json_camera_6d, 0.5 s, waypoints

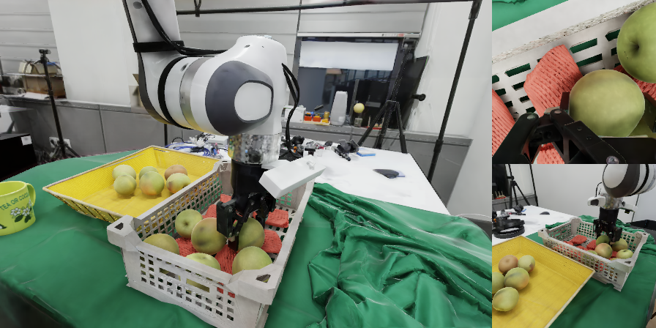R 2 145 469, -5 94 34, -67 22 -71, 71. Camera 357, 5 -94 -34
{"arm": {"position": [0.002, 0.145, 0.469], "rotation": [0.738, 0.266, -0.620, -0.673, 0.217, -0.707], "gripper": 0.071}}

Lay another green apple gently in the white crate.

{"arm": {"position": [0.002, 0.144, 0.468], "rotation": [0.738, 0.266, -0.620, -0.673, 0.218, -0.707], "gripper": 0.082}}
